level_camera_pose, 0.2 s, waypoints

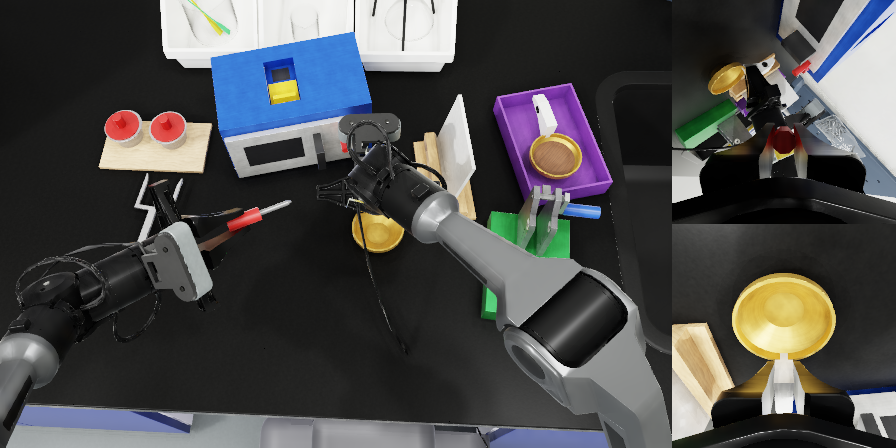R 16 803 406, 0 93 36, -100 0 -1, 16. L -161 682 313, 73 34 59, -27 -65 71, 15. Camera 845, -5 91 41, 100 5 0
R504701352500593536400500499016 L460670328573534559473435571015

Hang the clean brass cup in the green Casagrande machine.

R504697348500592538400500499004 L460670328573534559473435571000
